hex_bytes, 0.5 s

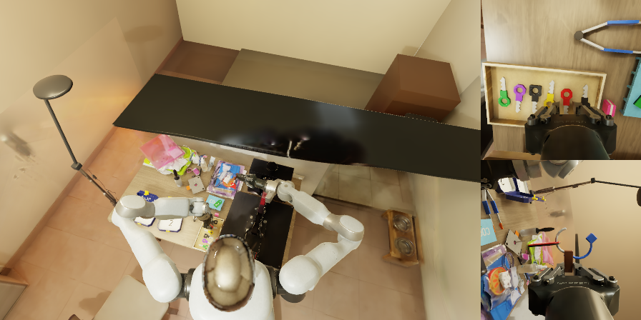R -7 1150 674, -89 15 42, -7 -98 20, 17. L -162 1441 475, 17 99 -4, 20 0 98, 25. Camera 1455, 1 83 56, 100 -1 0

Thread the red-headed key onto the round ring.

800800800800800800FDD8008037F880D7F2816FFF
